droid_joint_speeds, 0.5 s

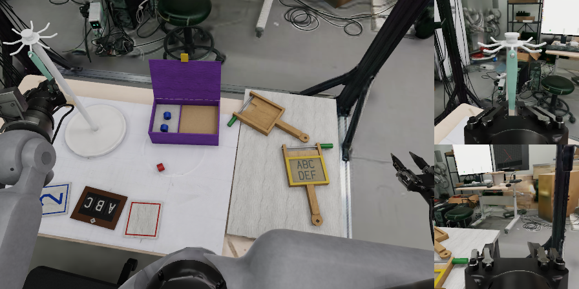R joints -99 64 51 119 31 -14 -20, 434 -301 134, 92 28 -28, 27 -96 -7, 57. L joints 132 -36 -103 -118 -88 24 -19, 406 647 326, 85 38 -37, 41 -91 0, 11. Camera 6 173 872, 46 7 -88, 15 -99 0

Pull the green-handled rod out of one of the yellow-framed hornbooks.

[0.34, 0.10, -0.26, 0.02, 0.16, -0.44, 0.23, 0.49, 0.12, -0.03, -0.08, -0.04, -0.04, -0.05, 0.01, 1.00]
